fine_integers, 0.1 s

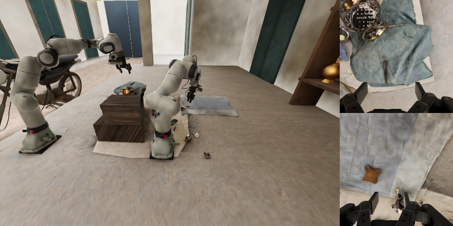R 616 -708 101, -20 20 -96, -93 -35 12, 51. L 543 -61 420, 30 -6 -95, 24 97 1, 88. Camera -814 -565 745, 87 5 -49, 5 -100 0
61615,-70759,10120,-25074,17602,4383,5148,54302,-6079,41963,3510,28050,-354,8780

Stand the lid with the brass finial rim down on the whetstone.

61559,-70509,9289,-25139,15567,5336,5129,53698,-6091,41445,3736,28133,-568,8775
